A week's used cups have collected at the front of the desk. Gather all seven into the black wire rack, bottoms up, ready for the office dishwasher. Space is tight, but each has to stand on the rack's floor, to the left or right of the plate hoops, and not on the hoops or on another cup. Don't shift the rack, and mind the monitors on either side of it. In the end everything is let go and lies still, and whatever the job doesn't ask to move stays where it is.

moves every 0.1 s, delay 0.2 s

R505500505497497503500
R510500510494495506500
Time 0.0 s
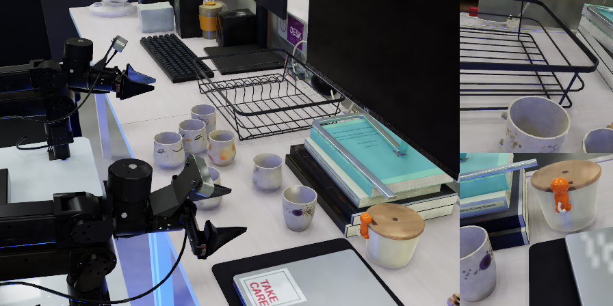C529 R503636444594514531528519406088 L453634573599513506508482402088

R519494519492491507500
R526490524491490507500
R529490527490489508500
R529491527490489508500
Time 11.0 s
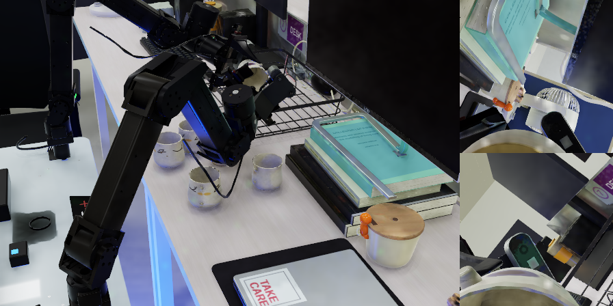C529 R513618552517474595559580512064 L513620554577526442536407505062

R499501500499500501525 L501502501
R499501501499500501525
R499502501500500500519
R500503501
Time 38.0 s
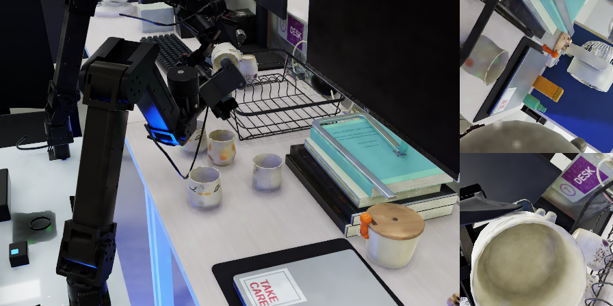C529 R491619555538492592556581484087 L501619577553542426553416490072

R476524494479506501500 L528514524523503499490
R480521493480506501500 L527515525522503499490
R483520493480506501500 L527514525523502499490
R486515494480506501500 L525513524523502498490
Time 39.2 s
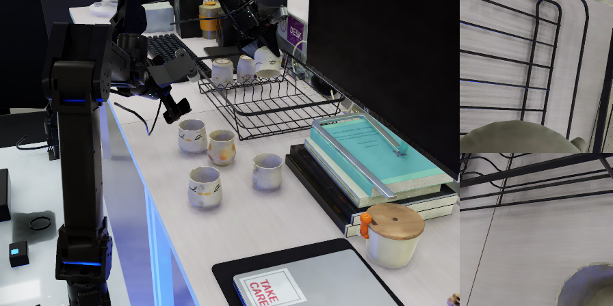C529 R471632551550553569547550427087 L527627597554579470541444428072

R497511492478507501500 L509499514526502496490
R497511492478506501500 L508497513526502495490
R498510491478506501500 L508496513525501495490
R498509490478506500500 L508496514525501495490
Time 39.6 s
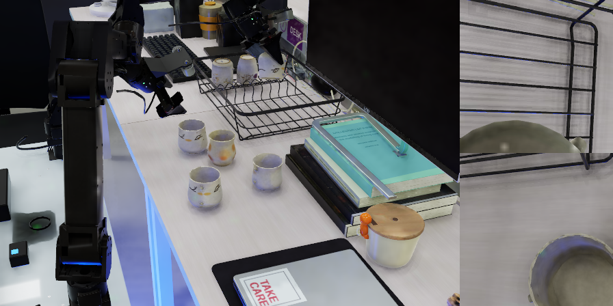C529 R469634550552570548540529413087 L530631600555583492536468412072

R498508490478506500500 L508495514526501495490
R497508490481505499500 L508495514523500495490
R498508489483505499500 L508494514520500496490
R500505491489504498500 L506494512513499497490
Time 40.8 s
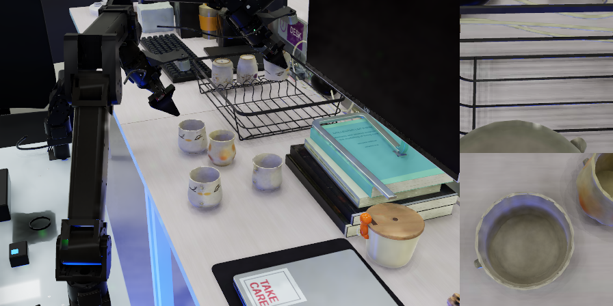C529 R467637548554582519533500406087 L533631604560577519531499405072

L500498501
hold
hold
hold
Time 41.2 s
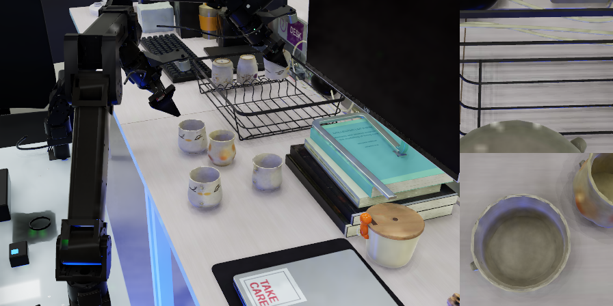C529 R467637547554582519533500406087 L533630604561577520531500405072

hold
R505507502 L508509504
R511515504 L516518508
R516523506 L522530510
R519527507 L521539510
R513519507 L514528508
R512519508 L512526505
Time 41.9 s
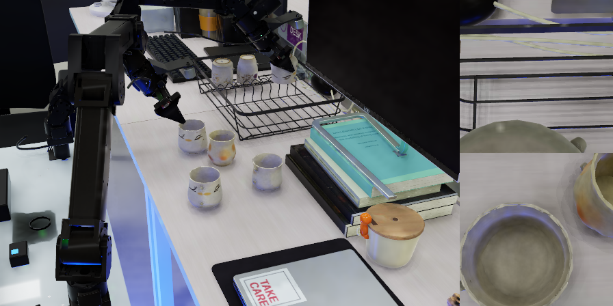C529 R472645548555582517531499405087 L540638607561577520531500405072

R512523508 L512528503
R512524507 L510530503
R511520506501499501500 L505529501
R506512506 L503520500
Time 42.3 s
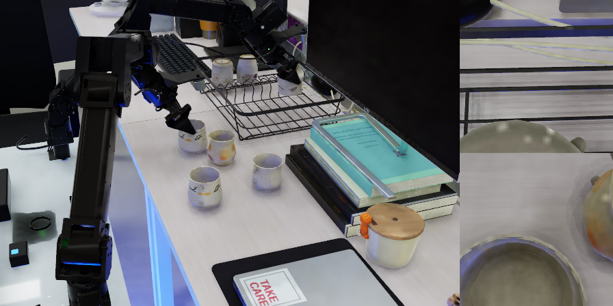C529 R477653550555582517531498405087 L543647608561576521531501405072

R503508506 L502514500
R501506504 L501511500
R501504502 L500510500
R500502502501499501460 L500509500499500501514
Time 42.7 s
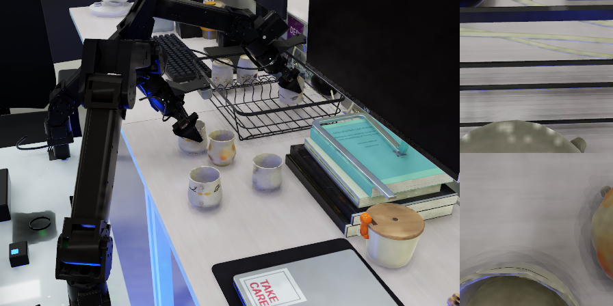C529 R479656551556581518531499405087 L544651609562576521531501405072

R499502501500499501460 L500508499499500501510
R499501501500499501473 L499508499499500501507
R500501501500499501480 L498510499
R500501501500499501480 L498510499
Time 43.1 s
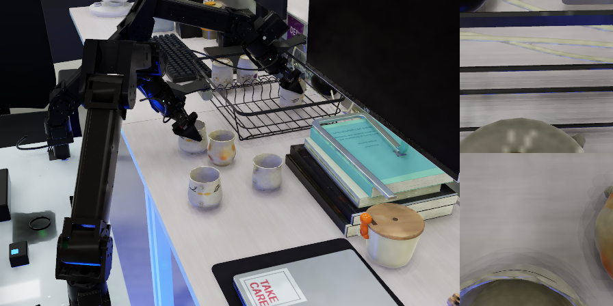C529 R479656551556581518532500405067 L545651609563575521531500405081

R499501501500499501480 L498507499
R499494501 L494500498
R498487501 L490493497
R499473499 L484480494
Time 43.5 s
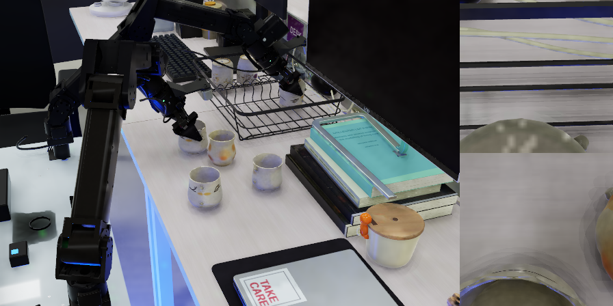C529 R479656551555581518532499405067 L544652609562576521531501405081

R501463499 L481468491
R503458498501501499490 L479466486495500500500
R504458497502501498490 L478470482489501501500
R511463497509501496490 L477474478483501503500
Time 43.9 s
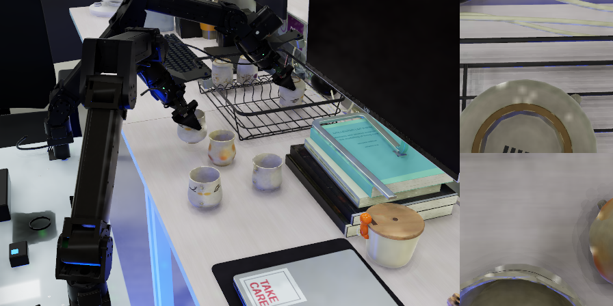C529 R479645552554582520533501406067 L538644607561577520532499405081

R519465499515501494490 L477475476480501503500
R529462503522501492490 L477475476478500503507
R534460507525501491490 L477474475478500503507
R536464507525501491490 L478474474478500503500
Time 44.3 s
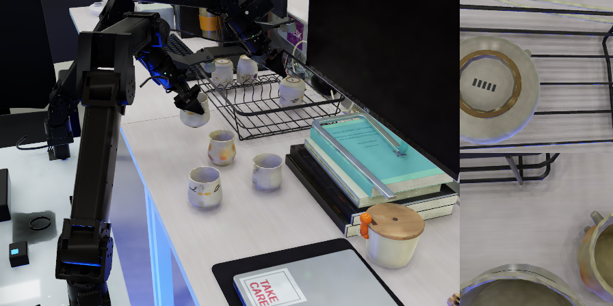C529 R484635551556577530533512406067 L530635598559581501531479407083

R535467508525501491490 L479475473478501503500
R536470509525500492490 L481478475478501503500
R537470509526500491490 L482481477478500503500
R535472508526500491490 L484483480478500503500
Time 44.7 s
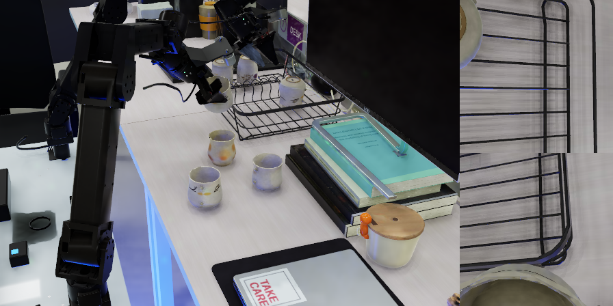C529 R497628552563562548533534412067 L523626589556580479531456416087

R533473507527500491490 L487484482478501503500
R528476507527499491490 L489486485478501502500
R525477507527499491490 L490488486477501503500
R519477507527499491490 L491492487477501504500
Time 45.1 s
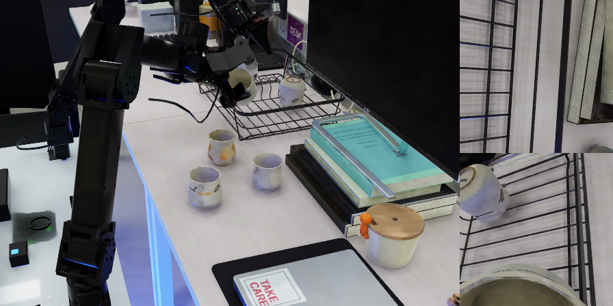C529 R510625553567542562536554424067 L519620584555573459533437430087

R517477506527500491490 L492493487477501504500
R513483505526500492490 L493494489477501503500
R511484503527500492490 L494494490477501503500
R508483502527500492490 L495495491477501504500
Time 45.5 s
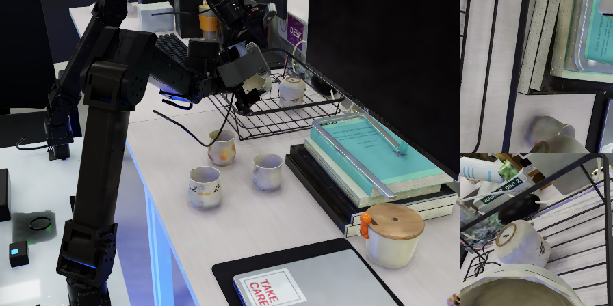C529 R517622555569517570542569441067 L517617580552562441535422449087

R507481502528499492490 L495495491477501504500
R506482501528499492490 L495495492476501503500
R505483500527499492490 L495494492476501503500
R505483498524499493490 L496493493480501502500
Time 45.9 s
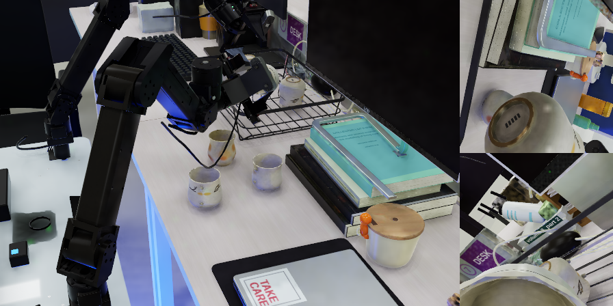C529 R520622556570495571547578459067 L515616578551548429538413468087

R505482498521499494490 L496493493483501502500
R502481499515499495490 L498494495489501501500
R499484499509499497490 L499494497494501500500
R498487499505499498490 L499495499497501499500
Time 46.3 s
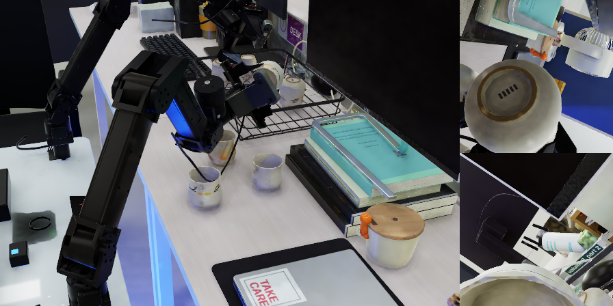C529 R523621556569474567552583478067 L514615576549533419541410488087

R498488499504499498490 L499496499
R498488499504499498490 L498498499
R498488499504499498490 L498498498
R498490499503499499490 L499499499
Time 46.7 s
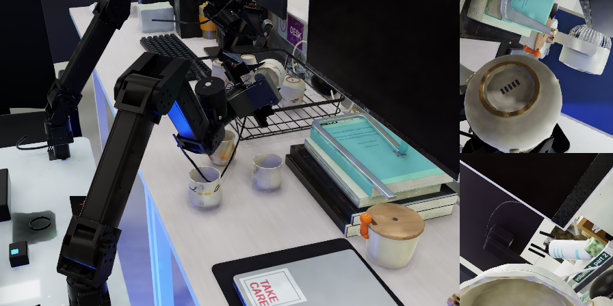C529 R523620556569473567552583480067 L514614576549532419540409489087

R499493500
R499495500
R499496500
R500498500
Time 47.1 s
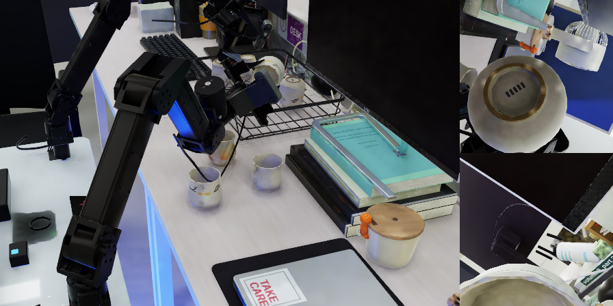C529 R523618556569471567553583482067 L514613576549530418540409490087

R500499500
hold
L505504489
L510507479
L517507470
